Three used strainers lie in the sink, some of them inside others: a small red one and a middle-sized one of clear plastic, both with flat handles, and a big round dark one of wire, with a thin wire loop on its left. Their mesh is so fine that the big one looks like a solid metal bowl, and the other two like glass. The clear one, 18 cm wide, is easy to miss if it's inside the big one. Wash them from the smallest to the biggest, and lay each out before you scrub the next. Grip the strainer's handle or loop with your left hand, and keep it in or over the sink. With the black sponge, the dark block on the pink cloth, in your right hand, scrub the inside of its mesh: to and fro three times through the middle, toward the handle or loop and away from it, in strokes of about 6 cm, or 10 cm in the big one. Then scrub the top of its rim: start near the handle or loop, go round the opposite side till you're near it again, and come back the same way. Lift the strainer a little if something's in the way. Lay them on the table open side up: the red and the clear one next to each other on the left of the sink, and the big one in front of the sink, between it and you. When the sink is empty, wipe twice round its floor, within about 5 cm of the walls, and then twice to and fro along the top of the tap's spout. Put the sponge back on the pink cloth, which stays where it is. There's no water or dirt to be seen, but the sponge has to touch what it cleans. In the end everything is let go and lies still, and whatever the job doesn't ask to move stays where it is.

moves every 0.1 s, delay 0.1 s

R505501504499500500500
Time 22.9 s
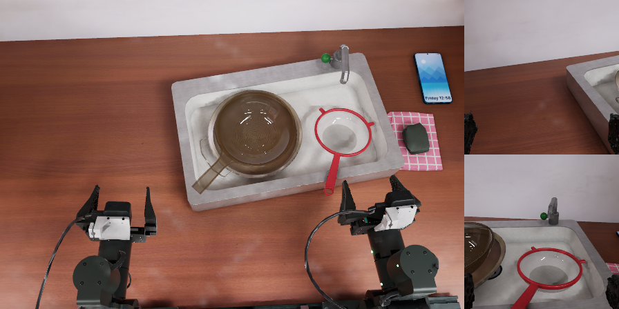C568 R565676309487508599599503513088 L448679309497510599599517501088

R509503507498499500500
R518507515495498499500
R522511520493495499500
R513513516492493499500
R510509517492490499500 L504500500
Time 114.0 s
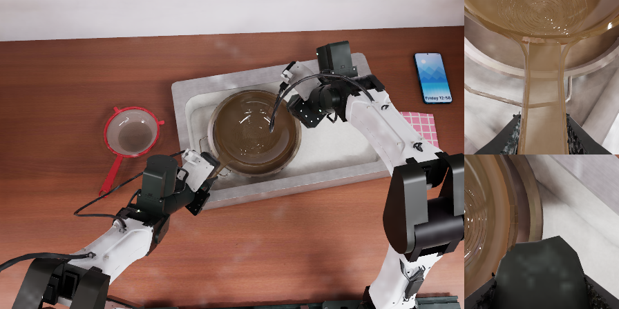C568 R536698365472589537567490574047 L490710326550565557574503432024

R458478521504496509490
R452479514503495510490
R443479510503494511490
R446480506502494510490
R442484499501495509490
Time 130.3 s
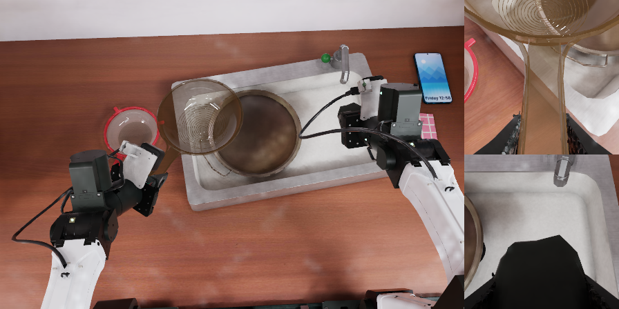C568 R562681350488575565599503515047 L463690320538570561585499448024

R502512498497502501490 L469479500507499501490
R502512498497502501490 L460479500507497501490
R502511498497502501490 L472478502508499502490
R502511498498502501490 L473478502508500502490
R502510498498502501490 L469480500507499502490
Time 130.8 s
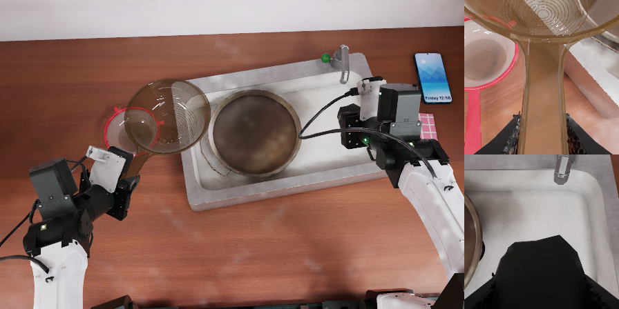C568 R562682350488575565599503515047 L449689318532570564590499456024

R502510498498502501490 L460481499506497502490
R502511497497502501490 L471483501506500502490
R502511497497502501490 L471483501506500502490
R502511497498502501490 L467483500506499502490
R502511497497502501490 L459483499506497502490
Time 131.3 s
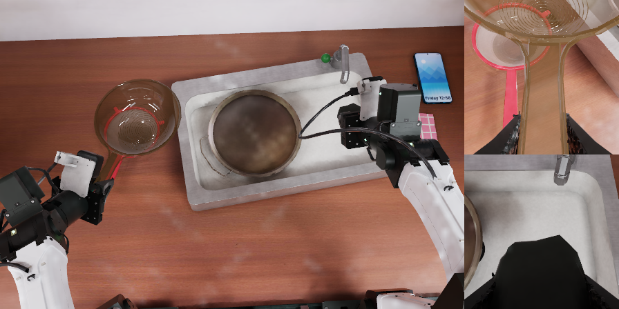C568 R562682350488575565599503515047 L435688316525570567594499465024

R502511497497502501490 L470483501506499503490
R502510498498502501490 L470483501506500503490
R502510498498502501490 L466483500506498502490
R502510497497502501490 L458484499505496503490
R502510497497502501490 L469485500505498503490
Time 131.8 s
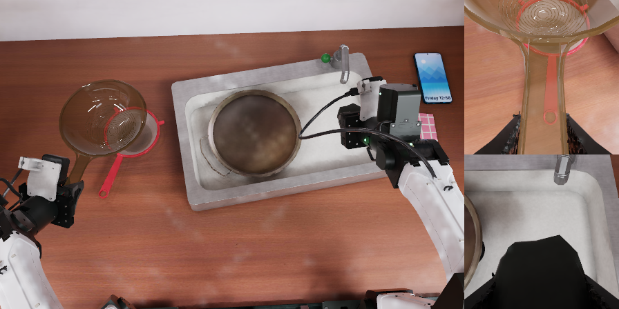C568 R562682350488575565599503515047 L420687314518571569597500474024

R502510498498502501490 L469485500505499503490
R502510498498502501490 L464485499505498502490
R502510497497502501490 L456485498505496502490
R502510497497502501490 L468485499505498503490
R502510498498502501490 L468487499505498503490
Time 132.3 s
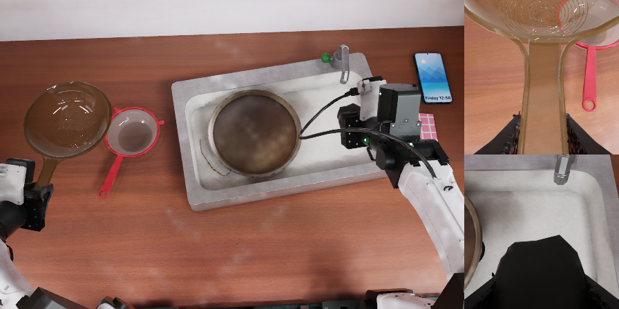C568 R562682350488575565599503515047 L405687312511571569599501483024

R502510498498502501490 L464490498505497503490
R502510497497502501490 L460492498504495502490
R502510497497502501490 L466504499504496502490
R502510498498502501490 L470514500505498503490
R502510498498502501490 L479515500504499502490
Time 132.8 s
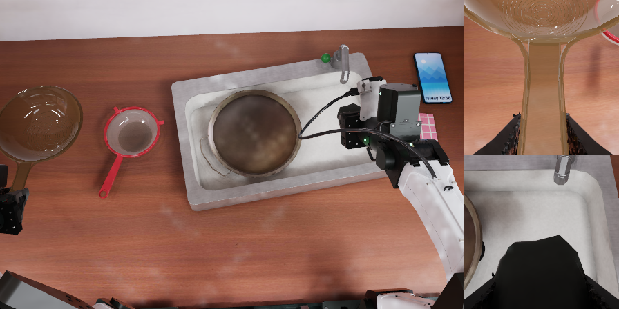C568 R562682350488575565599503515047 L390689311503571571600504492024

R502510497497502501490 L492525498
R502510497497502501490 L500531499503502499490
R502510498498502501490 L502535498502502498490
R502510498498502501490 L502528498502502497490
R502510497497502501490 L502521498502502498490
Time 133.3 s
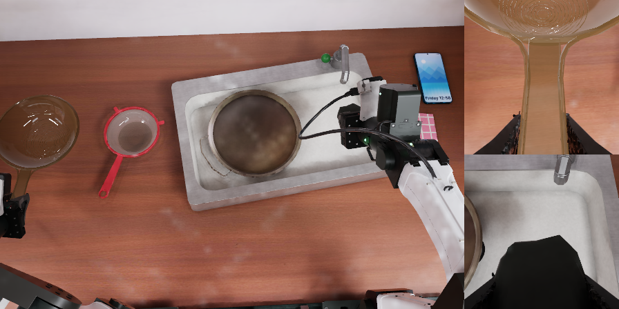C568 R562682350488575565599503515047 L388701311502570571600505493024

R502510497497502501490 L500516499503502499490
R502510498498502501490 L501515498503502499490
R502510498498502501490 L501514498503501499490
R502510497497502501490 L502511499503501499490
R502510497497502501490 L501509499503501498490
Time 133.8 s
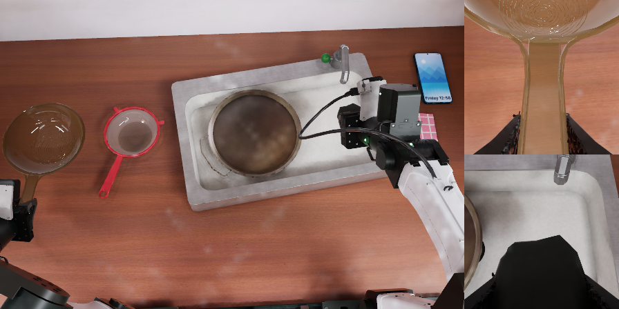C568 R562682350488575565599503515047 L388709311501570571600506493024

R502510498498502501490 L501507499502502498490
R502510498498502501490 L501507499502502498490
R502510497497502501490 L501506499503501499490
R502510497497502501490 L501508499
R502510498498502501490 L502507498
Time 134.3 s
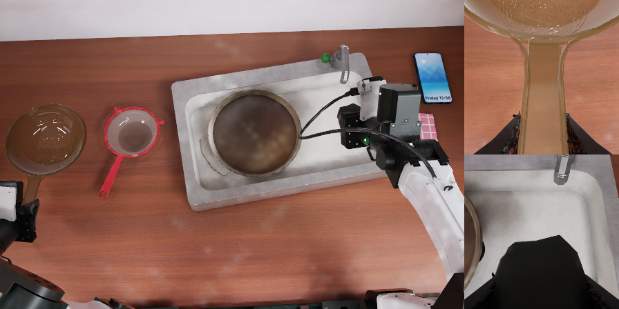C568 R562682350488575565599503515047 L388711311501569572600506492024

R502510498498502501490 L502506497
R502510497497502501490 L502506496
R502510497497502501490 L502506496
R502510498498502501490 L502505496
R502510498498502501490 L502505496
R502510497497502501490 L502505496
R502510497497502501490 L502505496
R502510498498502501490 L501505496
R502510498498502501490 L501505497
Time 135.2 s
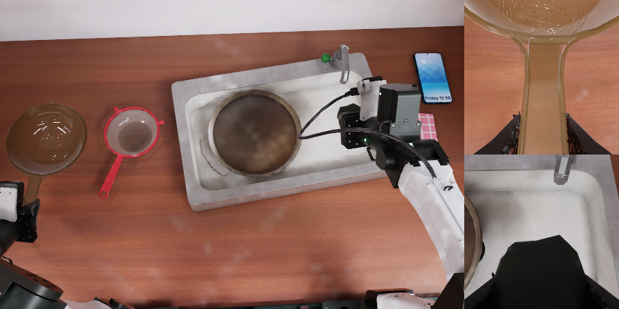C568 R562682350488575565599503515047 L388712311502568573600506492024

R502510497497502501490 L501504497
R502510497497502501490 L501503498
R502510498498502501490 L501503498
R502510498 L501503498
R502510497498502501490 L501503498
R502510497497501501490 L501503498
R502510497497501501490 L501503498
R502510498 L501503498
R502510498 L501503498
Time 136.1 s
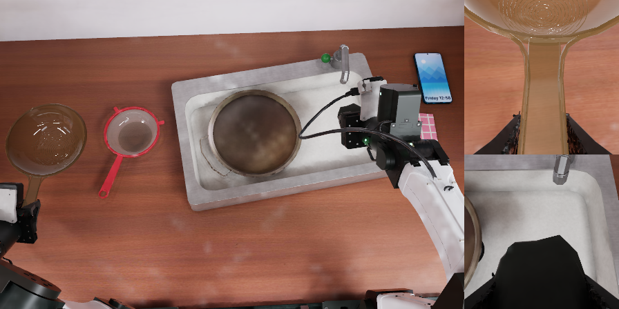C568 R563682350488575565599503515047 L388712311503568574600505492024

R501510498 L501503498
R501509498 L501502498
R501509497 L500502499
R501509498 L500502499
R501509498 L500502499
R501509498 L500502499
R501509498 L500502499
R501509498 L500502499
R501508497
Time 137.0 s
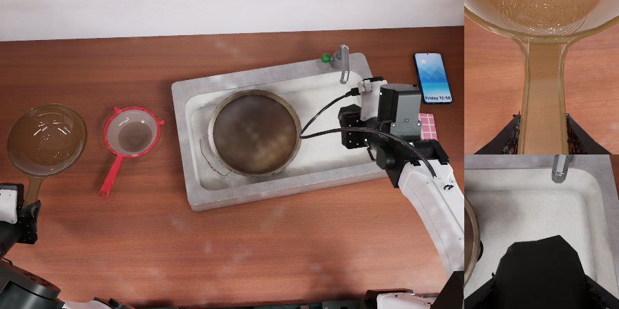C568 R563683350488575565599503514047 L388712311503568574600505492024

R500506497
R500504498
R500503498 L500501499499500500508
R500503498
R500503498
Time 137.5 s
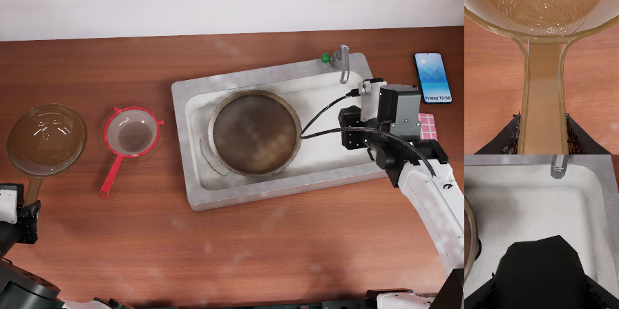C568 R563684350488576564599503514047 L388712310503568573600504492024

R500503498 L499499501
R500503499 L499497501
R500503499 L499497501501500500517
R500502499 L499497502501500500517
R500502499 L499495503502501501509
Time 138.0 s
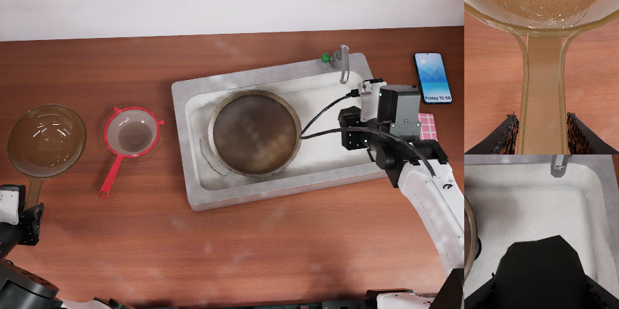C568 R563684350488576564599504514047 L389714310503570571600503492036

R500502499 L499493503503501501500
R500502499 L499492504503501501500
L499492504503501501500
L499486504503501501515
L499481504504501501515
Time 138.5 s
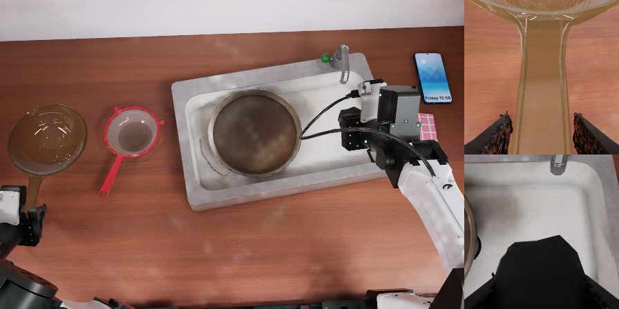C568 R563684349488576564599504513047 L389715309504571570600503492044

L496463503505501502512
L492445502506501504506
L491430504506500507500
L494425506506500509500
L510439511502498506500
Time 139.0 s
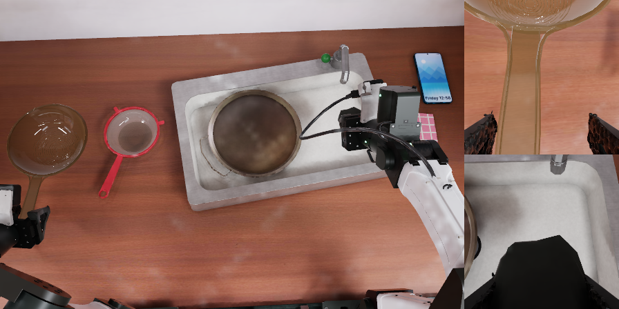C568 R563685349488576563599504513047 L392706306509574567600495493060

L521454515499496503500
L523467516498495500500
L526475516497493496500
L531482516495492494500
L538484517494491493500
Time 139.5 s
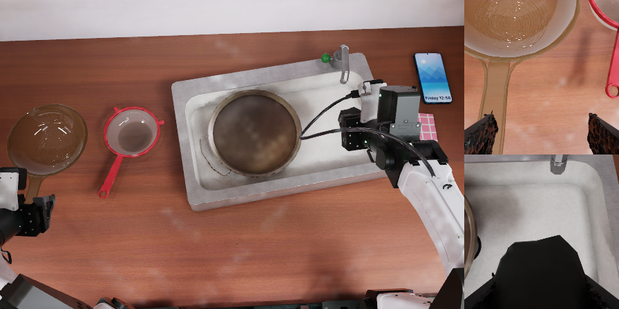C568 R563685349488576563599504513047 L402695309507578562600495495060

L527486512496492495500
L527489511495490494500
L532490512494490493500
L540489515493490492500
L526488511497491494500
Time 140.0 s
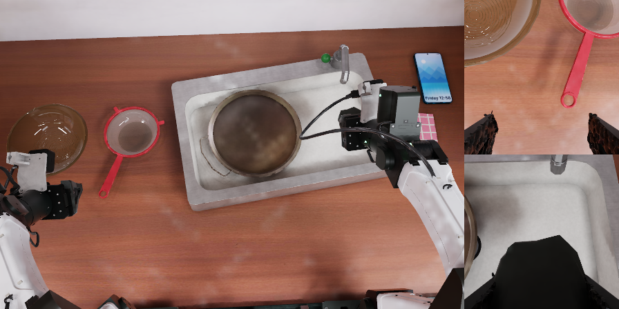C568 R563685349488576563599504513047 L418694314511586550599486501060

L525489512497489494491
L530489514496489493491
L540489517494490492495
L526486515497490494500
L524485518498489494491
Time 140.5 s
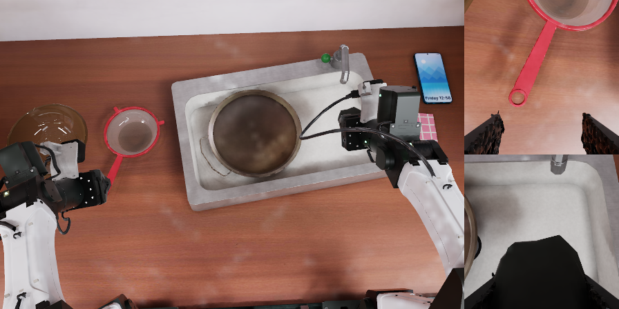C568 R563685349488576563599504513047 L431697316515590540597479510052

L528486521497489494492
L538488523495490492500
L527487519497490494500
L527487519497489493491
L531487521496489492491
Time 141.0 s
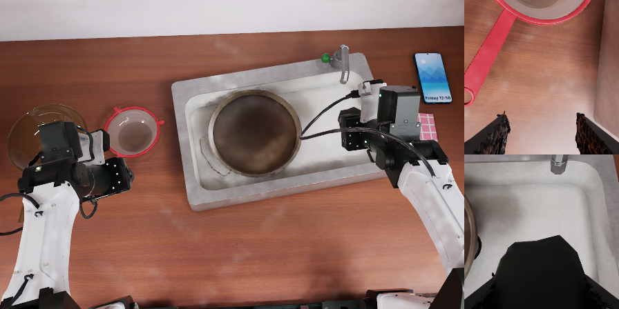C568 R563685349488576563599504513047 L442698320519594530595475520041

L540488524495489491500
L529488520498490493500
L530488519498490492492
L535487521496490491492
L544488523495490490500
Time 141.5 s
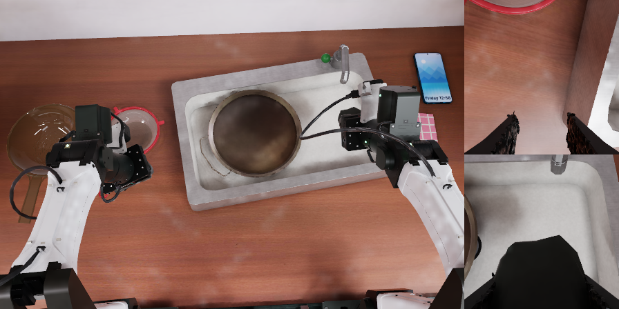C568 R563685349488576563599504513047 L454699324523595520591471530029

L534488519497491491500
L535490518497490491493
L539491519497491490493
L544493520496492489500
L534491517498493490500
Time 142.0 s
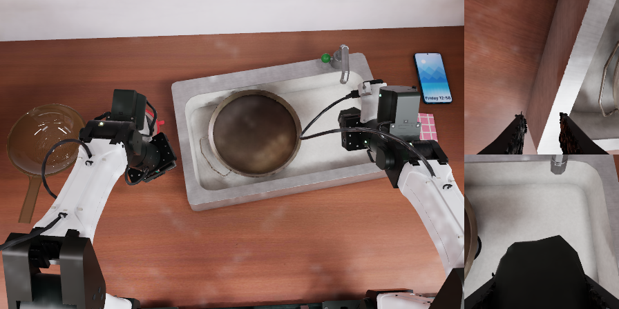C568 R563685349488576563599504513047 L467702328528595511586470541021

L528492516500493492500
L526493515502494493500
L527495515503496493500
L524495514502497493500
L521494512502497494500
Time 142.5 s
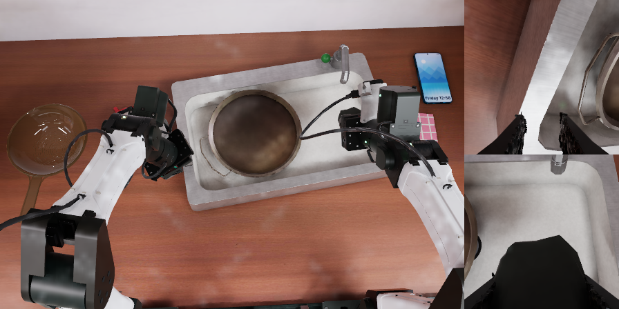C568 R563685349488576563599504513047 L476706330532595507583469547021

L519492512503497494500
L518491512504498495500
L516492511504498495500
L516495510504499495500
L515496509503499496500
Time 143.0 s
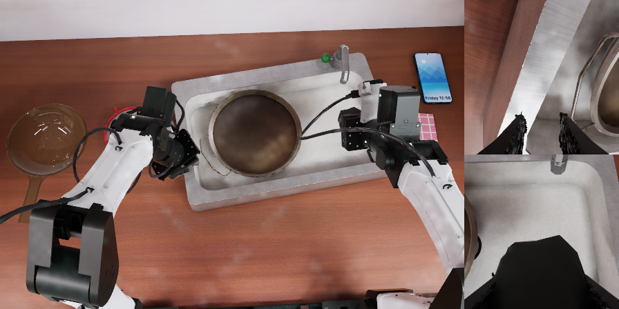C568 R563685349488576563599504513047 L478708331533594507581468548021

L514496506502499496500
L512495505502499496500
L511493505503499496500
L510492505503499496500
L510493504502499496500
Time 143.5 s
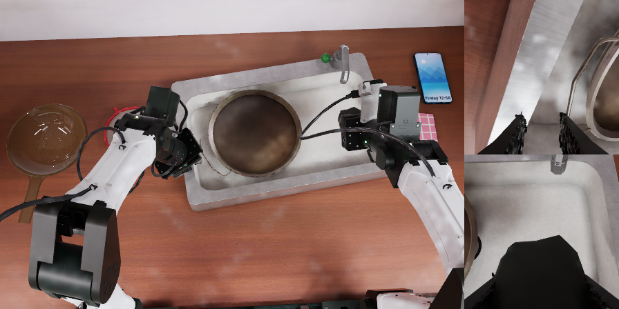C568 R563685349488576563599504513047 L479709332533594508581467549021

L510493503502500496500
L510493503502500496500
L510493503502500496500
L510493503502500496500
L510493503502500496500
L508493503502499497500
L506494503502499498500
L503494502
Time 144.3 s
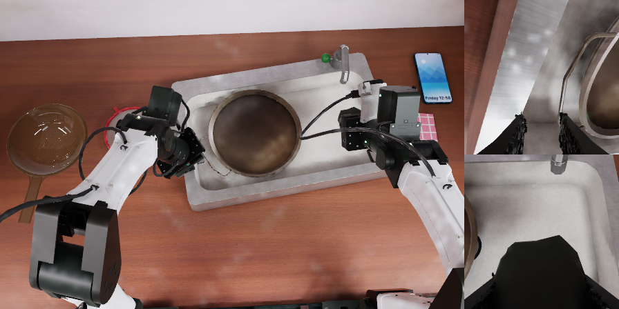C568 R563685349488576563599504513047 L481708333535593509580465548021

L502495502
L501495502
L501495502
L501495502
L501495502
L501495502
L501495502
L501495501
L501495501
L501495501
L501496501
L501495501
L501496501
L503500502
L506503502
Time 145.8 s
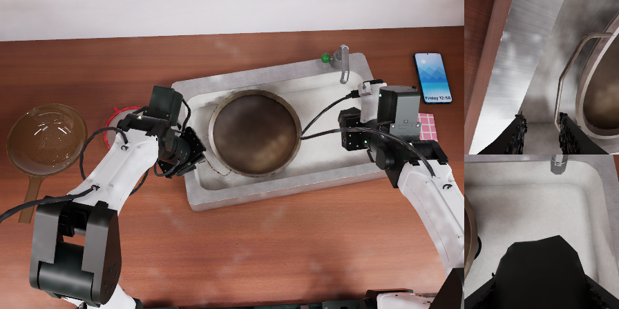C568 R563685349488576563599504513047 L482708333535593510580465549021

L508509501
L508514499
L507517498
L503516498497500501500
L501518497496499501500
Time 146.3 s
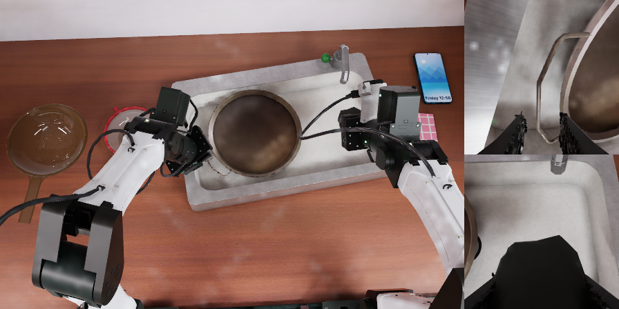C568 R563685349488576563599504513047 L486709335537592513580461547021

L501517498497499502500
L501518498496499502500
L501517497496500502500
L500517498497500502500
L501515499
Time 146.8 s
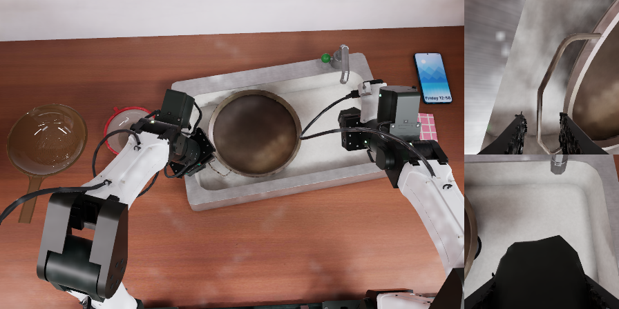C568 R563685349488576563599504513047 L487712335537592512579462547021

L500514498497500502500
L499513497497499502500
L498511497497499502500
L498510497497499502500
L497510497497500502500
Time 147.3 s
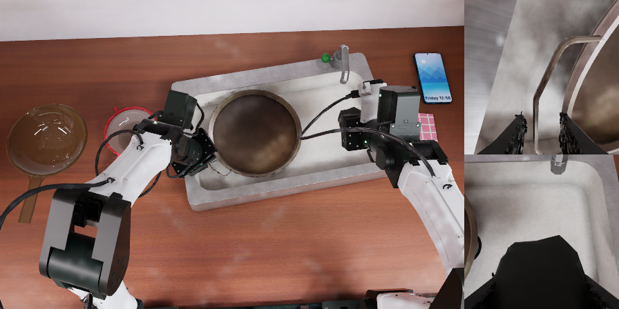C568 R563685349488576563599504513047 L488713336538592512579461547021

L497510497497500502500
L497510497497500502500
L497510497497500502500
L497510497497500502500
L497510497497500502500
L497508498
L497504498
L498502499
